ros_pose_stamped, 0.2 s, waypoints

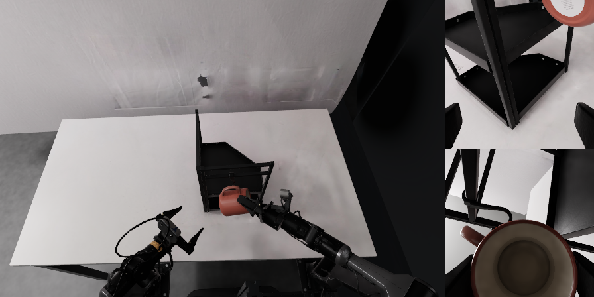R 195 -41 267, 59 79 -13, 21 -31 -93, 81. L 162 151 188, 70 -62 -36, -70 -71 -12, 98. Camera -97 26 1062, 53 0 -85, -3 -100 -2
right_pose: {position: {x: 0.1950, y: -0.0408, z: 0.2668}, orientation: {x: -0.744, y: 0.106, z: -0.316, w: 0.579}}
right_gripper: {position: 0.0807}
left_pose: {position: {x: 0.1624, y: 0.1506, z: 0.1878}, orientation: {x: 0.748, y: -0.343, z: 0.542, w: 0.169}}
left_gripper: {position: 0.0984}

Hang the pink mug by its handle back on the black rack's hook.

right_pose: {position: {x: 0.2052, y: -0.0447, z: 0.2581}, orientation: {x: -0.748, y: 0.102, z: -0.311, w: 0.578}}
right_gripper: {position: 0.0638}
left_gripper: {position: 0.0996}
